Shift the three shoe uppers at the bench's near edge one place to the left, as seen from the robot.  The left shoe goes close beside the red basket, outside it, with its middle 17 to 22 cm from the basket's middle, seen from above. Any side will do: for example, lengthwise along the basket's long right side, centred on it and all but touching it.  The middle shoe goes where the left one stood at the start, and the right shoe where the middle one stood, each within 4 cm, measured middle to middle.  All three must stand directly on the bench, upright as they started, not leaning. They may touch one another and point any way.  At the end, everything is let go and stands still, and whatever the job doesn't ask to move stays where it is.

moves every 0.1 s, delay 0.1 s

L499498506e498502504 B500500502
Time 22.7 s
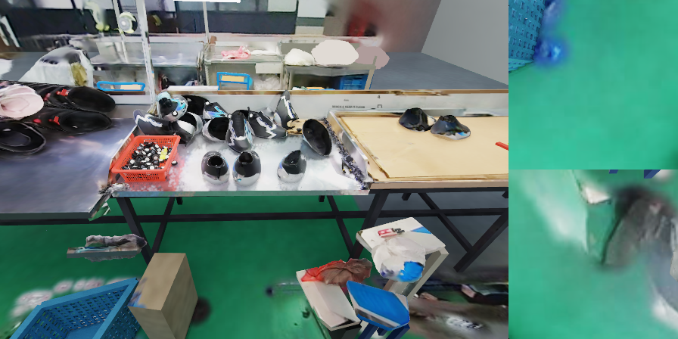C537 R611743298498595532600501503083e618646195 L387746276499595531600500503084e384640178 E500537

L497493523500499500500e493507517
L493484548501497499500e487513533
L488471572502496499500e480516551
L485457589503496500500e475516566
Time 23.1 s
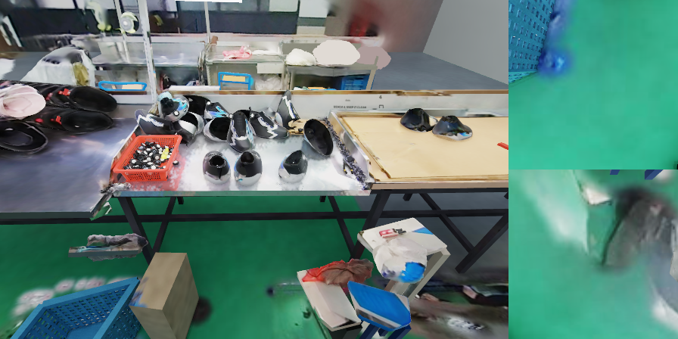C537 R611743298498595532600501503083e618646195 L384741289499595532600500506084e380643188 E500537

L482442602504495500500e471512580
L479426607504494500500e469505590
L475409607504493501500e468495598
L472393600504492501500e467484600
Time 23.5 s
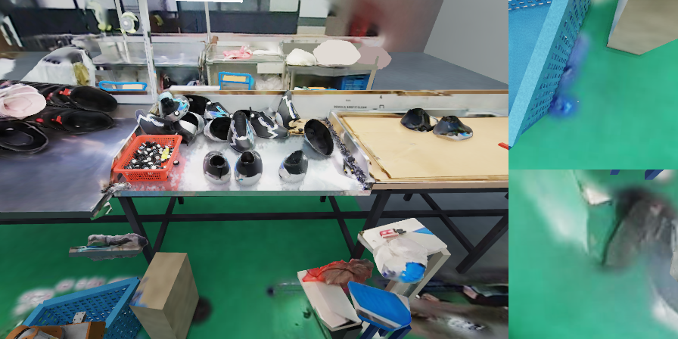C537 R611743298498595532600501503083e618646195 L376714331496593536599499514084e369646220 E500537

L468381588504491501500e466471598
L465374572504490501500e466460591
L463371554504490502500e467452582
L462374535504490502500e469446570
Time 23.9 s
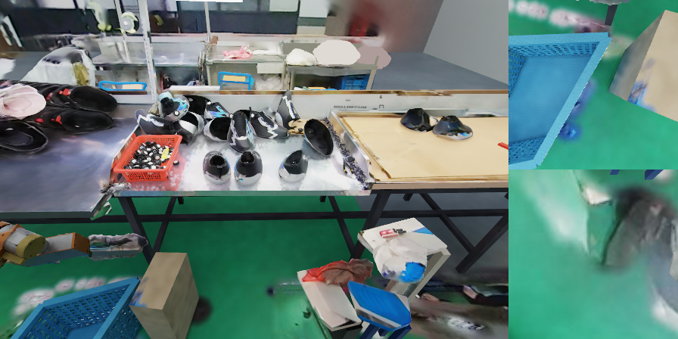C537 R611743298498595532600501503083e618646195 L362665363490591539596499527084e355634259 E500537

L462381518503489502500e470444557
L463394504502489501500e473445544
L467409494502490501500e476451532
L472428488502492501500e480459521
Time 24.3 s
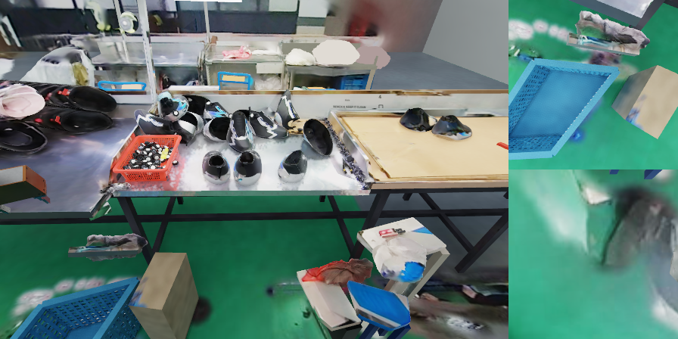C537 R611743298498595532600501503083e618646195 L347618369482589541591499542084e343613281 E500537

L480449488501494501500e485470513
L488471492500496500500e491481508
L495489497e497492503
L499498499
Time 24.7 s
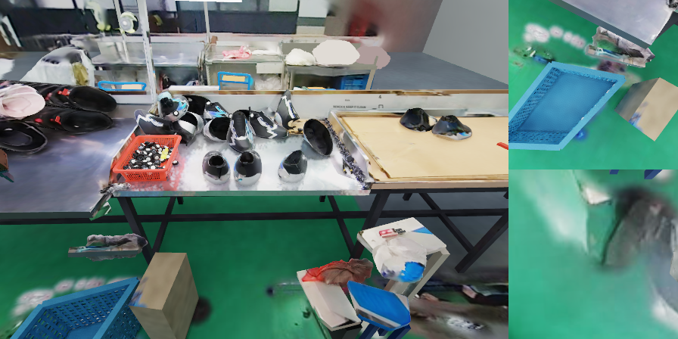C537 R611743298498595532600501503083e618646195 L340600365478589541588499548084e337601286 E500537

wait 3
B505499494
B510498489
B514498483
B518497481
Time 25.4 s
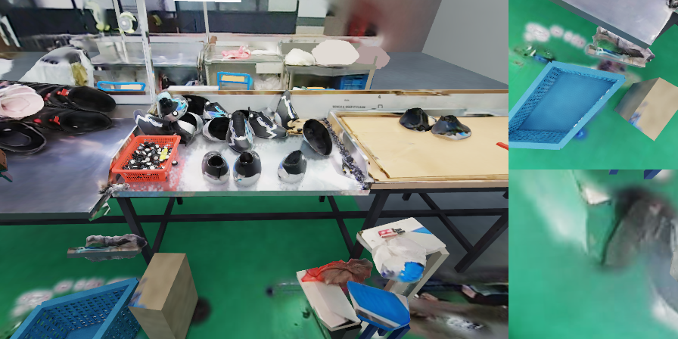C537 R611743298498595532600501503083e619646195 L340600366478589541588499548084e338601288 E500537

B519496479
B519496479
B519496479
B519496480
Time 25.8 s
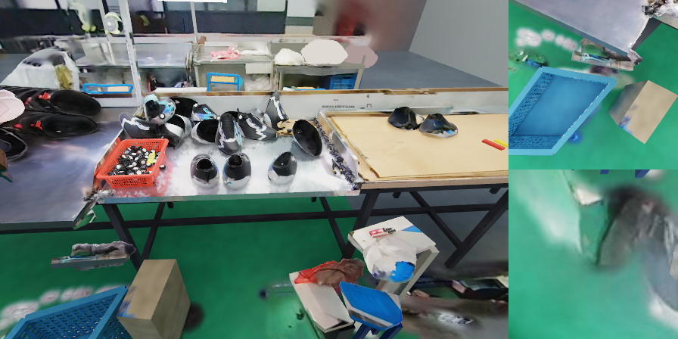C537 R605743300498595532600501503083e612646197 L333600368478589540588500548084e331601290 E500537

B519496480
B519496480
B519496480
B519496479
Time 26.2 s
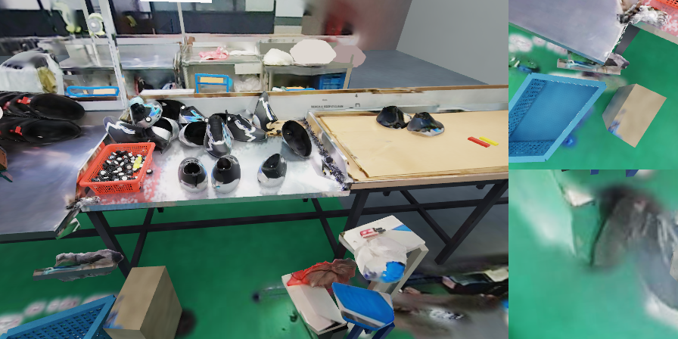C538 R610744298498595532600501503083e617647195 L338600365478589540587500549084e336602287 E500537

B519497479
B519497479
B519497479
B519496479
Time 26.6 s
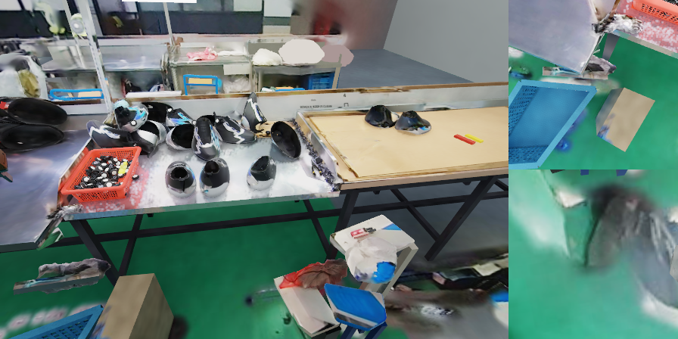C537 R605743297498595532600501503083e613646194 L334600365478589540588500548084e332601287 E500537

B519496480
B519496480
B519496479
B519497479
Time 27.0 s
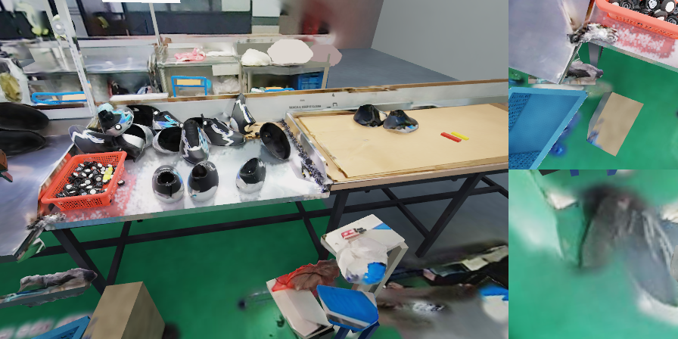C538 R607745296498595532600501502083e614648193 L336601365478589541588500548084e334603287 E500537

B519497479
B519497479
B519496480
B519496480
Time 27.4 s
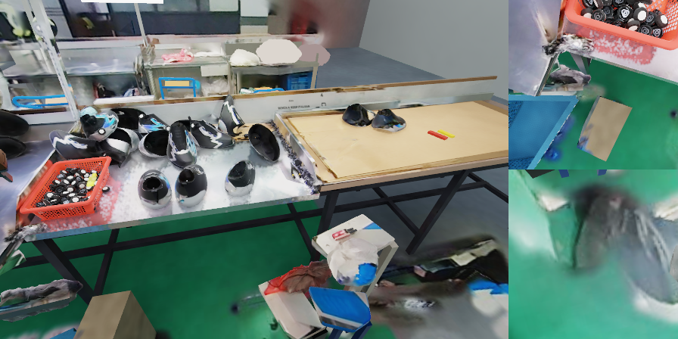C538 R606745295499595532600501502083e612648192 L335601366479589541588500547084e332602287 E500537

B519496480
B519496479
B519497479
B519497479
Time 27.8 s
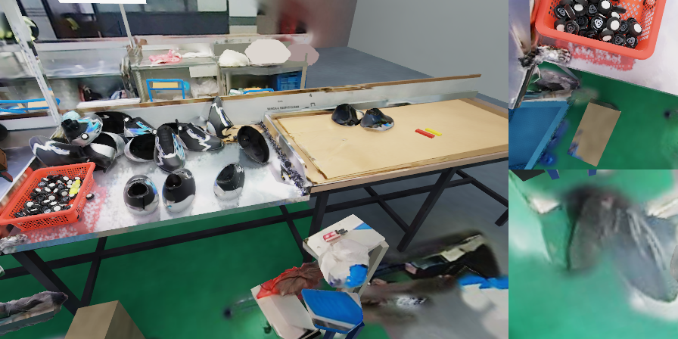C538 R604744293498595532600501502083e611647190 L333601363479589541588500548084e331602284 E500537

B519497479
B519497480
B519496480
B519496480
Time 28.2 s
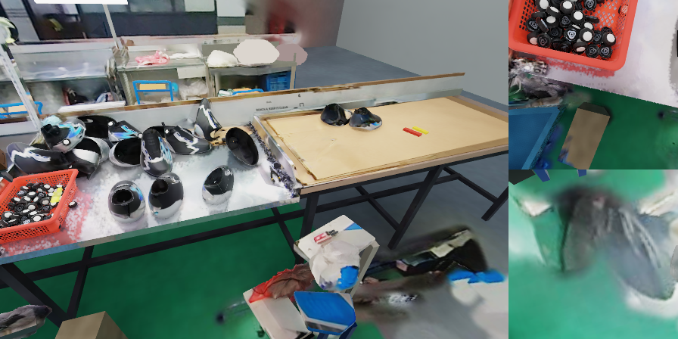C537 R607746295499595532600501502083e613649192 L336603366479589541588500547084e333604288 E500537

B519496479
B519497479
B519497479
B519497479
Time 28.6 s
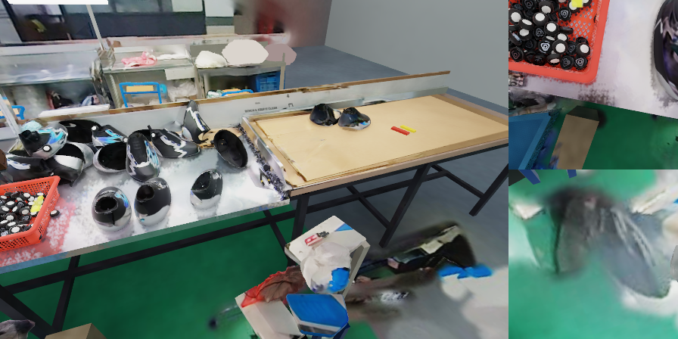C537 R605743295499595532600501501083e611646192 L335599367479589541588500547084e332600288 E500537

B519497480
B519496480
B519496480
B519497479
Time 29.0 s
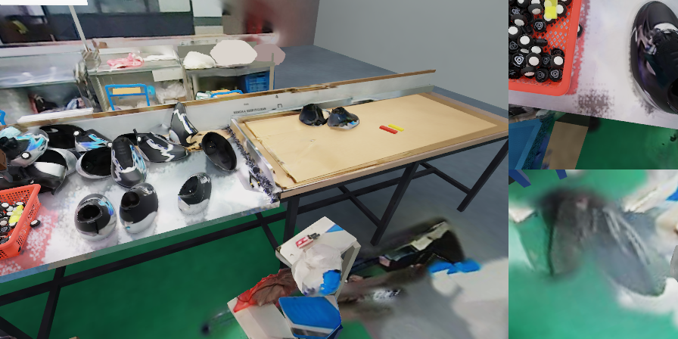C537 R607742297498595532600501503083e614645194 L335599365478589540588500548084e333600287 E500537

B519497479
B519497479
B519497479
B515497485
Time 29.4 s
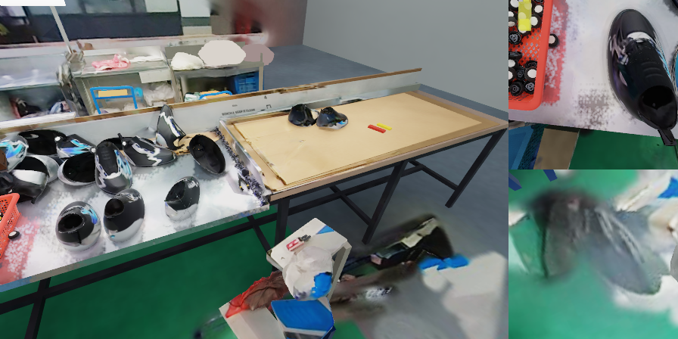C538 R606745297498595532600501503083e613648194 L335601365478589540588500548084e332602286 E500537

B510498491
B505499495
hold
hold
